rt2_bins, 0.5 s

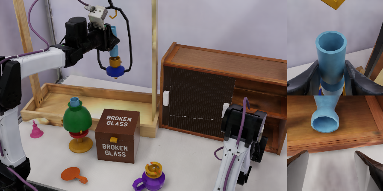R 454 -386 49, 98 -17 -14, -18 -98 -3, 62. L 524 167 369, 96 -29 0, -29 -96 0, 29. Camera -545 -301 884, 79 26 -55, 31 -95 0

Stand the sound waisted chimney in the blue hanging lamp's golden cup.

0 128 128 128 128 128 128 72 128 128 128 128 128 128 232
